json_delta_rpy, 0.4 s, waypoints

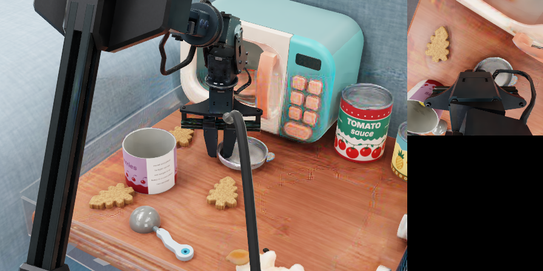R 380 104 22, 0 0 -100, 54 -84 0, 8. Camera -163 -275 495, 66 49 -57, 60 -80 0

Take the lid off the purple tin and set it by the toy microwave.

{"arm": {"position": {"x": -0.2, "y": -1.6, "z": -8.4}, "rotation": {"roll": -0.2, "pitch": 0.3, "yaw": -0.4}, "grip": 0.49}}
